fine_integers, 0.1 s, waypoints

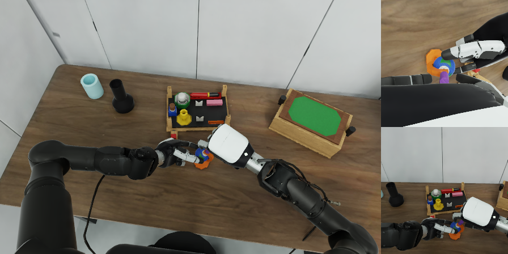R 360 -27 117, 8 38 -92, 22 89 39, 37, tips -57 123 171, -54 179 166, -39 119 98, -57 126 97, -77 128 95. L 367 1 72, 9 -100 1, 80 7 -59, 59, tips 60 113 172, 55 193 164, 41 124 102, 57 127 101, 77 129 98. Camera 37 -9 846, 48 6 -88, 13 -99 0
36016,-2655,11671,3583,30210,6178,3734,-5733,12271,17076,-5352,17910,16624,-3941,11928,9814,-5665,12563,9735,-7660,12785,9457,36674,85,7170,7418,16614,-16045,5851,6031,11287,17212,5541,19310,16395,4125,12414,10180,5665,12660,10051,7717,12882,9813

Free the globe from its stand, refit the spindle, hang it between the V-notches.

36040,-2578,11367,3469,30241,6123,0,-5311,13695,16758,-5025,16666,16324,-3941,11928,9814,-5664,12563,9734,-7660,12785,9457,36763,-436,6974,7485,16724,-16019,2020,5864,12061,17174,5403,18652,16396,4125,12414,10179,5665,12660,10050,7717,12882,9813
